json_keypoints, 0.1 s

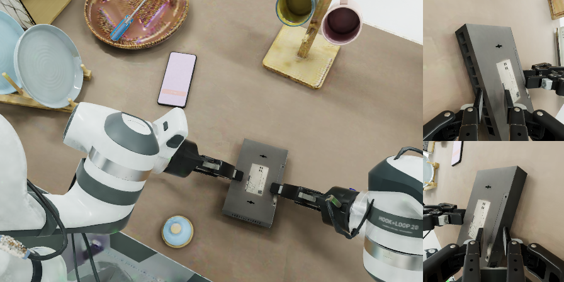R 400 -42 46, 7 79 -60, 31 -59 -75, 30. L 386 61 46, 30 -74 -60, -10 -65 76, 30. Camera 155 -4 760, 36 18 -92, 45 -89 0
{"right": {"points": [391.8, -136.9, 118.1, 392.5, -26.7, 64.5, 407.9, -56.5, 26.9]}, "left": {"points": [350.5, 150.7, 117.9, 383.6, 45.1, 65.1, 388.6, 77.6, 27.1]}}

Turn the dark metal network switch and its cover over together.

{"right": {"points": [410.4, -117.0, 156.8, 396.9, -5.8, 107.1, 403.4, -34.4, 66.6]}, "left": {"points": [376.5, 127.9, 157.3, 394.9, 17.9, 106.3, 392.7, 47.7, 66.0]}}
